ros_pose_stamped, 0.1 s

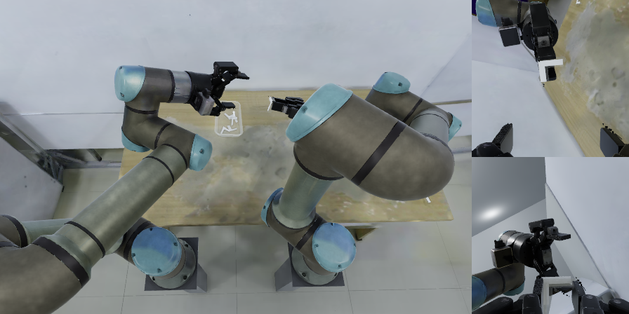R 356 -94 365, 13 97 22, 87 0 -50, 31. L 388 4 382, 35 -79 -50, -36 38 -85, 87. Camera -153 26 994, 48 -1 -88, -2 -100 0
right_pose: {position: {x: 0.3559, y: -0.0942, z: 0.3655}, orientation: {x: -0.562, y: -0.272, z: -0.429, w: 0.653}}
right_gripper: {position: 0.0314}
left_pose: {position: {x: 0.3885, y: 0.0040, z: 0.3821}, orientation: {x: -0.254, y: 0.828, z: -0.497, w: 0.057}}
left_gripper: {position: 0.0872}

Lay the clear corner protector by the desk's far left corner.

right_pose: {position: {x: 0.3558, y: -0.0942, z: 0.3655}, orientation: {x: -0.562, y: -0.272, z: -0.429, w: 0.653}}
right_gripper: {position: 0.0003}
left_pose: {position: {x: 0.3608, y: -0.0234, z: 0.3811}, orientation: {x: -0.265, y: 0.797, z: -0.542, w: -0.017}}
